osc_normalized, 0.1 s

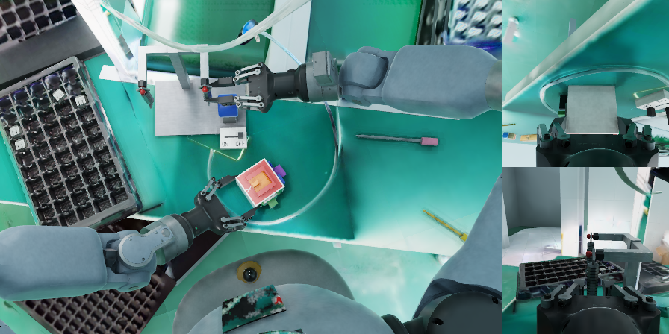R 484 -49 163, 29 93 -24, 95 -30 1, 25. L 297 -62 52, 23 -83 -52, 96 26 0, 72. Camera 154 -17 1129, 17 -6 -98, -33 -94 0

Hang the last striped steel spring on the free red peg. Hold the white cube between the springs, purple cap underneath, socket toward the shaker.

[0.000, 0.000, 0.000, 0.000, 0.000, 0.000, 0.46, 0.000, 0.000, 0.000, 0.000, 0.000, 0.000, -0.16]
